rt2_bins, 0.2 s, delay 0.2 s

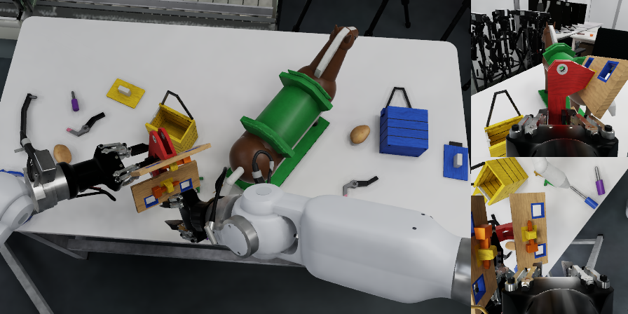R 389 100 212, 20 61 -77, -82 -33 -48, 31. L 510 127 218, 48 -79 -39, -84 -53 5, 26. Camera 184 -41 1081, 35 1 -94, 4 -100 0

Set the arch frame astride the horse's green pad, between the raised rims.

0 128 128 128 128 128 128 162 137 122 138 147 106 126 255
